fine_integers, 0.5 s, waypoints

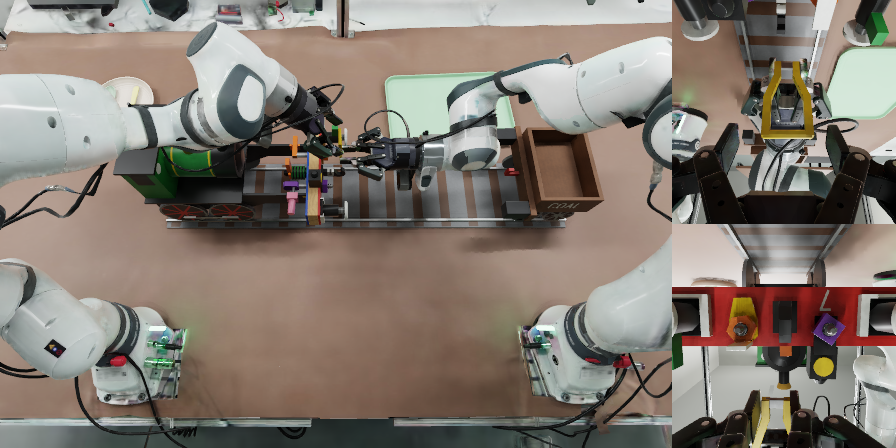R 394 6 213, -1 100 0, -100 -1 -3, 25. L 392 20 291, 0 -60 -80, 100 2 -1, 72. Camera -92 21 1039, 35 1 -94, 0 -100 -1
39423,625,21320,-12317,11774,11951,2535,39210,2006,29146,18306,18781,-6244,7217

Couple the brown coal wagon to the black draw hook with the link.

39415,625,21319,-12423,11779,11984,10,39542,1924,28908,18246,18807,-6319,5390
